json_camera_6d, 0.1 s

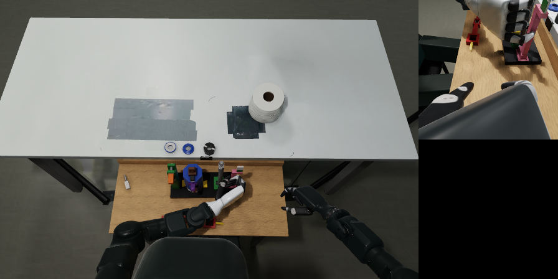R 257 218 1095, -85 22 48, 1 -90 44, 35, tips -17 86 195, -10 135 187, -19 101 133, -40 110 125, -61 122 120. L 89 138 1171, 1 -54 84, 100 2 0, 16, tips 60 103 162, 52 153 156, 50 112 118, 72 114 107, 94 120 97. Camera 1145, 0 -44 -90
{"right": {"position": [0.257, 0.218, 1.095], "rotation": [-0.528, -0.377, -0.761, 0.014, -0.900, 0.437], "gripper": 0.035, "thumb": [-0.017, 0.086, 0.195], "index": [-0.010, 0.135, 0.187], "middle": [-0.019, 0.101, 0.133], "ring": [-0.040, 0.110, 0.125], "little": [-0.061, 0.122, 0.120]}, "left": {"position": [0.089, 0.138, 1.171], "rotation": [0.019, -0.842, -0.539, 1.000, 0.023, -0.002], "gripper": 0.016, "thumb": [0.060, 0.103, 0.162], "index": [0.052, 0.153, 0.156], "middle": [0.050, 0.112, 0.118], "ring": [0.072, 0.114, 0.107], "little": [0.094, 0.120, 0.097]}}

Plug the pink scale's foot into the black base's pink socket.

{"right": {"position": [0.257, 0.218, 1.095], "rotation": [-0.527, -0.379, -0.761, 0.015, -0.899, 0.437], "gripper": 0.040, "thumb": [-0.017, 0.087, 0.194], "index": [-0.010, 0.135, 0.187], "middle": [-0.019, 0.101, 0.133], "ring": [-0.040, 0.110, 0.125], "little": [-0.061, 0.122, 0.120]}, "left": {"position": [0.089, 0.136, 1.168], "rotation": [0.017, -0.837, -0.547, 1.000, 0.022, -0.003], "gripper": 0.032, "thumb": [0.061, 0.095, 0.162], "index": [0.053, 0.155, 0.157], "middle": [0.050, 0.112, 0.118], "ring": [0.072, 0.114, 0.107], "little": [0.094, 0.120, 0.097]}}
